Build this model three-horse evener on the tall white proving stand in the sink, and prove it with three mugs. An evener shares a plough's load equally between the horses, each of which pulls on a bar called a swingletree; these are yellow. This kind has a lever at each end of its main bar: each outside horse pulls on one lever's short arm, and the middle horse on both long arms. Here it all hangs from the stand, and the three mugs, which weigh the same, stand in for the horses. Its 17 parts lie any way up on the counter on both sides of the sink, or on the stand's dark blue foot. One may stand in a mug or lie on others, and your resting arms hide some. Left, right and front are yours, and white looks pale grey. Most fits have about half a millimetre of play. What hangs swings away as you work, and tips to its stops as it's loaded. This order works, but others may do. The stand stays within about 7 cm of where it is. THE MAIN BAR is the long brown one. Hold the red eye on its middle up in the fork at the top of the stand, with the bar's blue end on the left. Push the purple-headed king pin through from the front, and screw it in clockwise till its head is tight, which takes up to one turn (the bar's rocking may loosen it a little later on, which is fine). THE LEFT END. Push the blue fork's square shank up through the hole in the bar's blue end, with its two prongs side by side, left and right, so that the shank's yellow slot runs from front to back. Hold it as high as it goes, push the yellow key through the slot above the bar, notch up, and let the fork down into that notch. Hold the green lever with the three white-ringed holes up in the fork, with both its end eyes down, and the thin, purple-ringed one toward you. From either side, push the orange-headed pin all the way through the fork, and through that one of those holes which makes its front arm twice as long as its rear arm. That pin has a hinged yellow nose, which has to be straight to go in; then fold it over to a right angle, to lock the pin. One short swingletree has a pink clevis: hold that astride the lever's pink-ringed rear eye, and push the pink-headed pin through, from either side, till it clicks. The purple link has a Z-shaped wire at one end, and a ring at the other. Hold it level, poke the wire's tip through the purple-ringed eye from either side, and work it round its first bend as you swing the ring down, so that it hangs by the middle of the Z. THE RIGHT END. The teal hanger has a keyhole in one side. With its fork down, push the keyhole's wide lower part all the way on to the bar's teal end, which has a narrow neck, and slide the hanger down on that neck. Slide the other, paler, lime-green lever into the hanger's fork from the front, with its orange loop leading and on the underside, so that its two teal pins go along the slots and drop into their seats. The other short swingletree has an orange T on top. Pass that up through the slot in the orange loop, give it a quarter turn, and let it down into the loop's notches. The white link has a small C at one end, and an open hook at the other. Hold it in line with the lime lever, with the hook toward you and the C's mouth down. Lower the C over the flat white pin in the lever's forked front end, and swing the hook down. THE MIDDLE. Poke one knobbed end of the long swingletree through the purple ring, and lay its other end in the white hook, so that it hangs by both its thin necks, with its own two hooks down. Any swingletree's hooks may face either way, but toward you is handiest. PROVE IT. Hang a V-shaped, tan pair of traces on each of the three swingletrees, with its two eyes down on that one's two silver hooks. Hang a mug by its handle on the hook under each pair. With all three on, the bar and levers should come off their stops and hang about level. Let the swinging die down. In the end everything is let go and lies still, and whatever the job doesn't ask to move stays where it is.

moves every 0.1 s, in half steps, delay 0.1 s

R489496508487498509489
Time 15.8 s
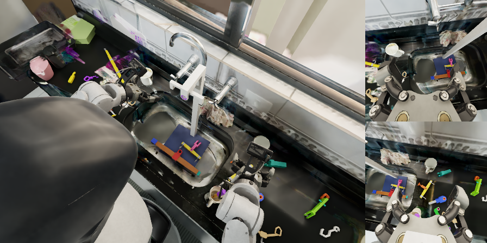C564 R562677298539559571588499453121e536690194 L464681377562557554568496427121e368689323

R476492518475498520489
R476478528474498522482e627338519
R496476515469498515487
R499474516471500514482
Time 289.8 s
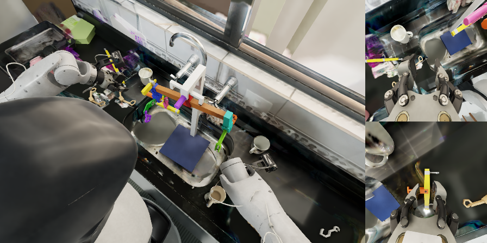C564 R575724292545587518537500407031e556622224 L434687386560576525543495410042e336653323

R513528498e487486534
R507516503e484474539
R510502503
R507502503
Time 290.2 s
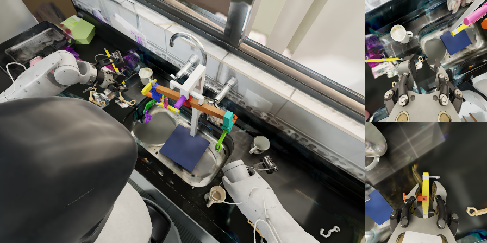C564 R577729292545588518537501407031e554621229 L434687386560576525543495410042e336653323

R504506499
R502504499498500501485e490484520
R500502500498500501485e490484520
R502496503500500497490
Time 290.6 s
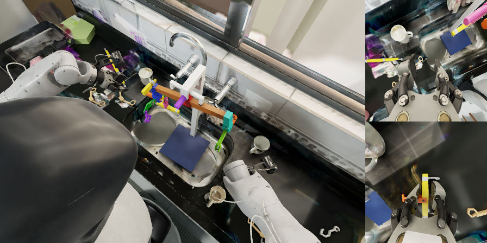C564 R578730292544588518537500407022e554620230 L434687386560576525543495410042e336653323

hold
hold
hold
R500500500500500500482
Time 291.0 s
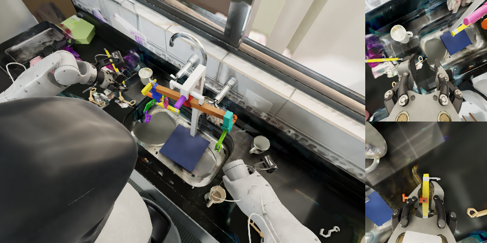C564 R578730293545587518537500407018e553619231 L434687386560576525543495410042e336653323

R500500500500500500482
R501500502500500500483
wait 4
R500480500
R500460500
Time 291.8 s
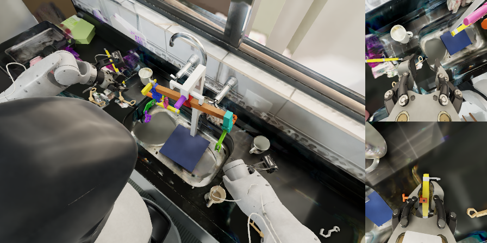C564 R578729293545588518537500407018e553618231 L434687386560576525543495410042e336653323

R501448502
R502448499e481450494
R502468499e484462502
R504486502
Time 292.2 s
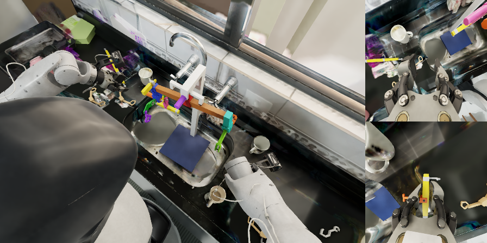C564 R578721293544588518537500407018e551612229 L434687386560576525543495410042e336653323

hold
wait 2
R490486517513492508490
R483472535525484514490
R485462538529484516490
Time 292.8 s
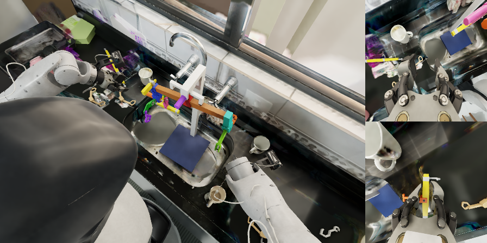C564 R576718296541588526542507409018e551610227 L434687386560576525543495410042e336653323

R485462538530484518490
R485462538530484518490
R487462537529484516490
R487464539529484516490
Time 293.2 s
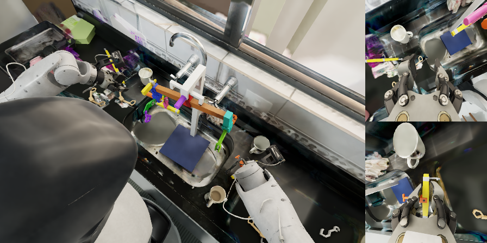C564 R573711304524584549551532420018e553609216 L434687386560576525543495410042e336653323

R487464539530484518490
R488462538532484517490e513528456
R490462537531484515490
R488464538530484518490
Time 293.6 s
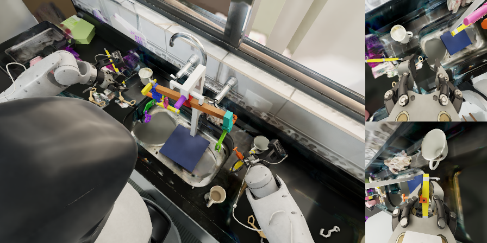C564 R569704313507573568556554437018e554612209 L434687386560576525543495410042e336653323

R488466538530484518490
R488466538529484516490
R488468538529484516490
R487466539529484516490
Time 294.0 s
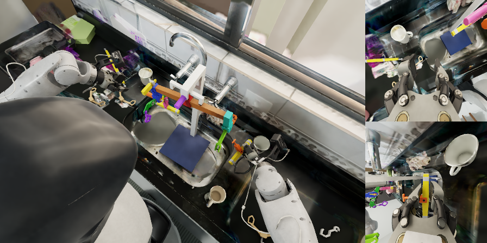C564 R565697321488556582555573459018e556618207 L434687386560576525543495410042e336653323

R488468538527484517490
R487468539527482517490e511544515
R487470539529482516490e509548523
R487470539530484518490
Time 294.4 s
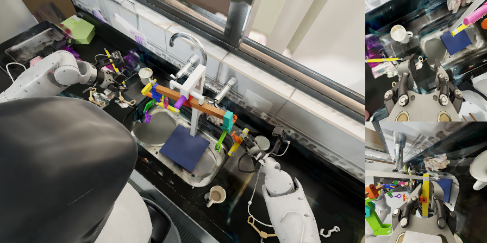C564 R562690330470534589549586483018e558625210 L434687386560576525543495410042e336653323

R487472539527484517490
R483470542529482516490
R483470542529482516490
R483474542526482516490
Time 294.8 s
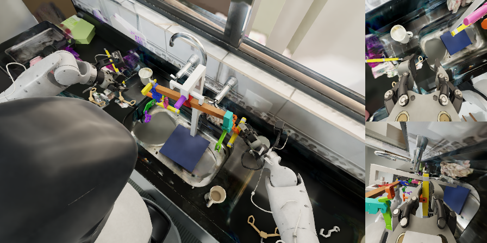C564 R558683338456510589538592509018e559633218 L434687386560576525543495410042e336653323

R482472543529482516490
R488484528517490510490e493552527
R495502511e498528501
hold
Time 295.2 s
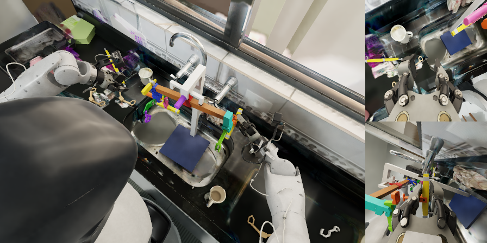C564 R555679345446493584528592526018e557643227 L434687386560576525543495410042e336653323

R506500498
R504500499
R504500499
hold
hold
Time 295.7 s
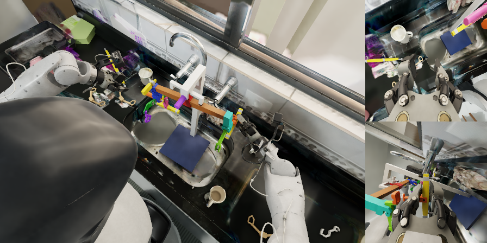C564 R555679345447492584528592526018e557644226 L434687386560576525543495410042e336653323

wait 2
R499496498
R496490495
R494486495
R495486496
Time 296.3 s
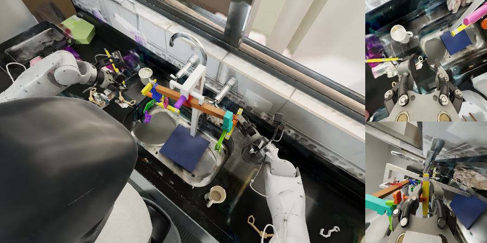C564 R555678344447492585528592526018e558643225 L434687386560576525543495410042e336653323

R495486496e503506480
R496486498e505508479
R498484497
R495488496
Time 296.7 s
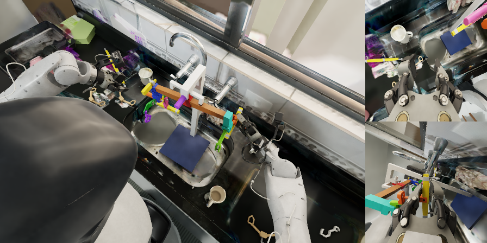C564 R554675344447493585528592526018e558643222 L434687386560576525543495410042e336653323

R495486496
R496484498
R496486498
R495486496e503506483
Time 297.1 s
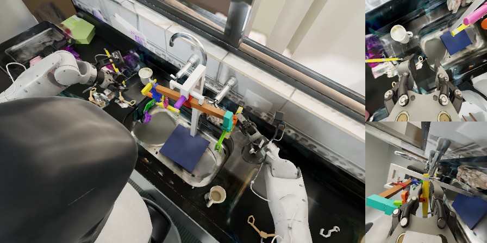C564 R554673343447492585528592526018e559643221 L434687386560576525543495410042e336653323

R496492498e502508486
R499494498
hold
hold
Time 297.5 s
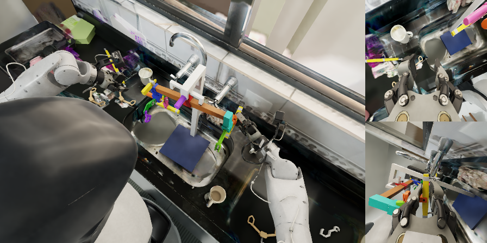C564 R553671343447492585528592526018e559643219 L434687386560576525543495410042e336653323

hold
R504498499504512502490
R508498497507524507490
R505500489510528510490
R505500489510530510490
R503502488509530509490
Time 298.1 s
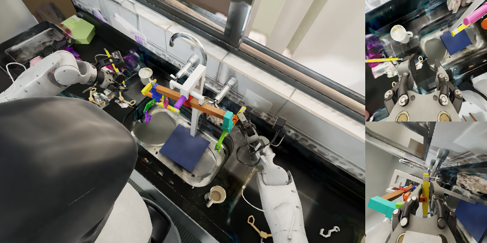C564 R555671342464485592529592526018e559644214 L434687386560576525543495410042e336653323

R503502488510530507490e499526468
R501504487511530509490e498532474
R503504488511530512490
R499506488509528509490
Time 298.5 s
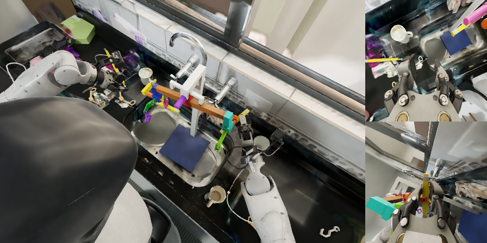C564 R557671339488476596530592527018e559648209 L434687386560576525543495410042e336653323

R500502490509530509490
R497502490510530510490
R494504492511528509490
R493504493510528507490
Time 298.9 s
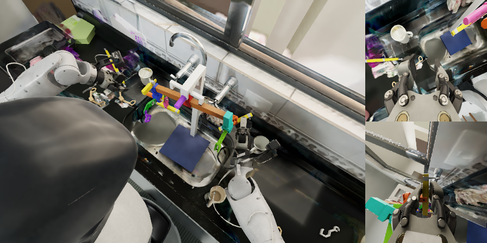C564 R558671336512469594531591526018e559652209 L434687386560576525543495410042e336653323

R493504493510528507490e491538521
R491504491511528509490e489542525
R491508491511528512490
R491508494510528510490
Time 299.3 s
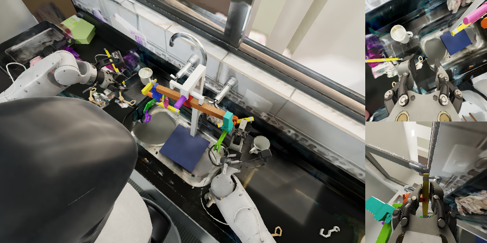C564 R559672333535462586533591527018e557658214 L434687386560576525543495410042e336653323

R489504495510530507490
R489504495510530507490
R488504497511528509490e467562533
R488504497511528509490e461572531
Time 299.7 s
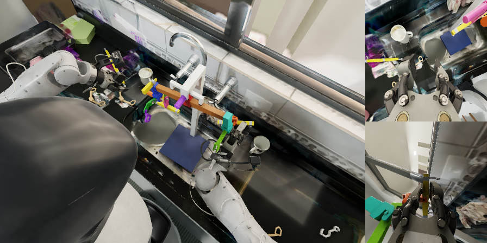C564 R558673330556459572534591525018e553666222 L434687386560576525543495410042e336653323

R486500495513528511490
R489496498514530509490
R493494497513532508490e415606519
R495508494507526513490
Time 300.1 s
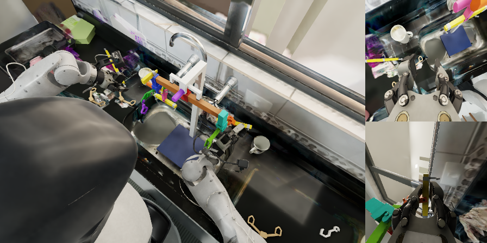C564 R556673328571456555536590526018e544680227 L434687386560576525543495410042e336653323

R496528491500518517490
R493528490496510515490e453546492
R492530489493504515490e460540482
R491534487492502516490
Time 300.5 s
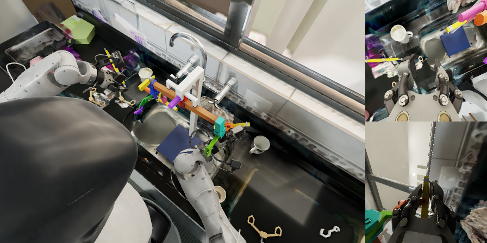C564 R555676326580463546531593521017e533692228 L434687386560576525543495410042e336653323

R492532489489502515490
R493530490489502515490
R492528489491502514490e455536478
R487528492491502514490e442542481
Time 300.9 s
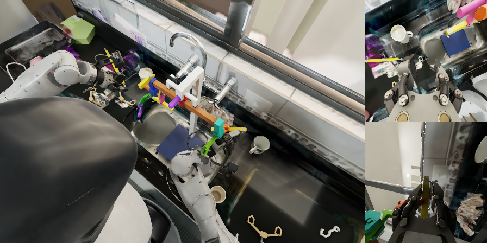C564 R553681324584474548522597514017e529696225 L434687386560576525543495410042e336653323

R482536496491502519490
R482530498492502516490
R486522498494502512490e455524496
R487518499494500509490e447526492
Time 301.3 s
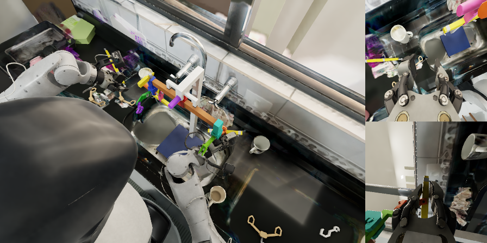C564 R550686323586485548513599508017e521701223 L434687386560576525543495410042e336653323

R490516500497500507490
R493512500497500507490
R493512500497500507490e459516498
R490514500496500508490e448520496
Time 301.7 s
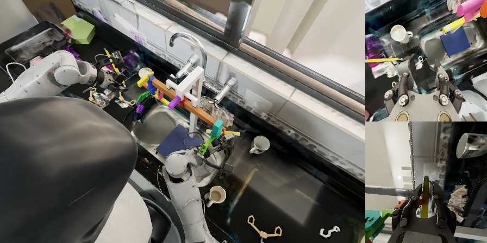C564 R548688323587489548509599505017e514705222 L434687386560576525543495410042e336653323

R487520499495502511490
R490512500497502507490
R496506501e474508499
R497504502e479506498
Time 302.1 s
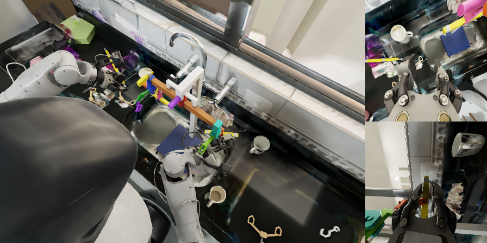C564 R547690323588494548505600503017e507707222 L434687386560576525543495410042e336653323

R496506501
R498502501
hold
hold
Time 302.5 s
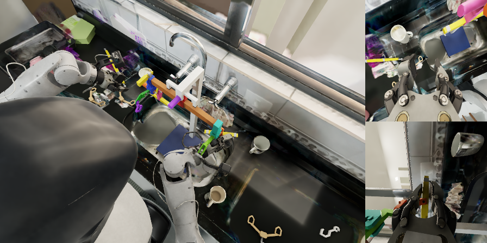C564 R546690323588495548504600503017e505708222 L434687386560576525543495410042e336653323

hold
hold
hold
hold
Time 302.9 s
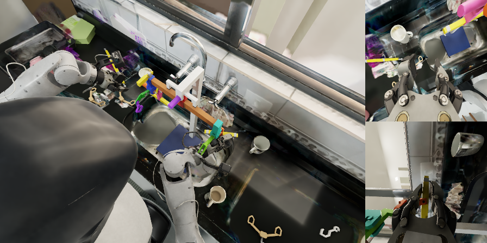C564 R546690323588495548504600503017e505708222 L434687386560576525543495410042e336653323

hold
hold
hold
hold
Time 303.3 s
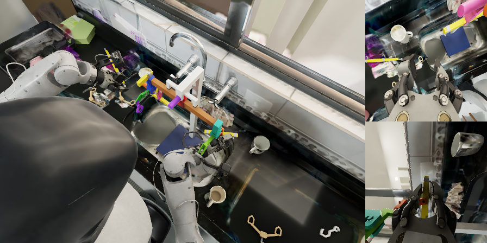C564 R546690323588495548504600503017e505708222 L434687386560576525543495410042e336653323

hold
hold
hold
hold
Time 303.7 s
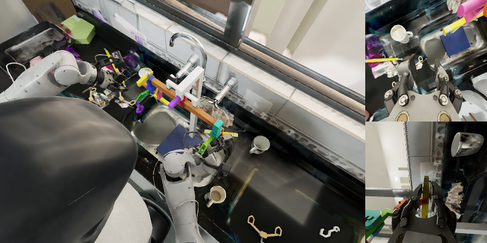C564 R546690323588495548504600503017e505708222 L434687386560576525543495410042e336653323

hold
hold
hold
hold
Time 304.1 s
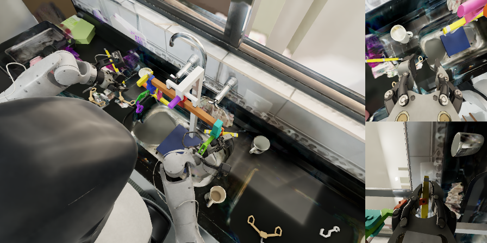C564 R546690323588495548504600503017e505708222 L434687386560576525543495410042e336653323

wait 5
R500500500500500500507
hold
hold
hold
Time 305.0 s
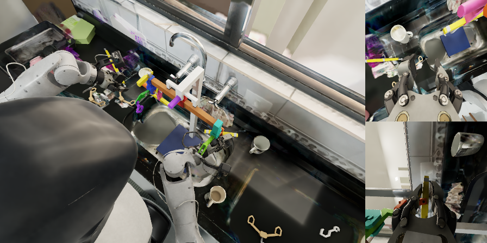C564 R546690323588495548504600503018e505708222 L434687386560576525543495410042e336653323

hold
R500500500500500500514
R500500500500500500511
R500500500500500500506
hold
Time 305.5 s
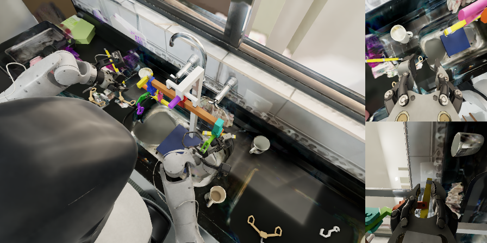C564 R546690323588495548504600503028e505708222 L434687386560576525543495410042e336653323

hold
hold
hold
hold
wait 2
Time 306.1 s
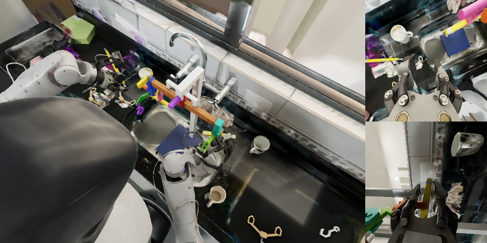C564 R546690323588495548504600503028e505708222 L434687386560576525543495410042e336653323

hold
R484500492
R469500485
R465502486e458512483
